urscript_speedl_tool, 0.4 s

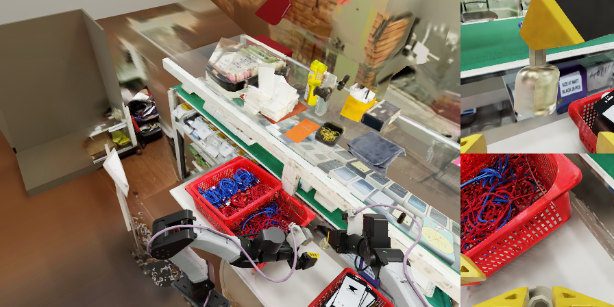R 334 897 576, -37 62 69, 92 33 19, 12. L 264 930 555, 94 23 26, 28 -5 -96, 60. Camera 1126, 0 68 73, 100 0 0

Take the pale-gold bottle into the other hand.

speedl(in_tool([0.002, -0.001, -0.001, 0.00, 0.01, 0.01]), a=5) # right
rq_move(255) # right
speedl(in_tool([-0.002, 0.000, 0.001, 0.01, 0.00, 0.00]), a=5) # left
rq_move(93) # left
